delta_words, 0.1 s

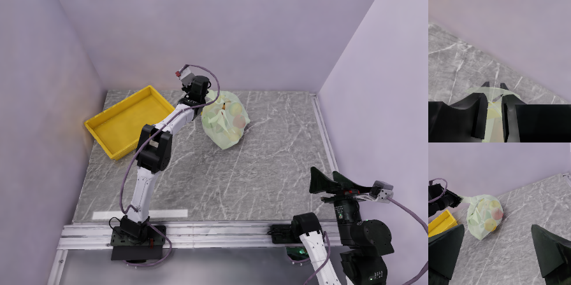R 354 619 268, 0 -12 99, 91 40 5, 86. L -49 812 773, -17 34 92, 82 -48 33, 16. Camera 970, 3 86 51, 100 -4 0

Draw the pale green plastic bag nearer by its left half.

R right 0 L left 1 near 2 ccw 1 tipright 1 close 1
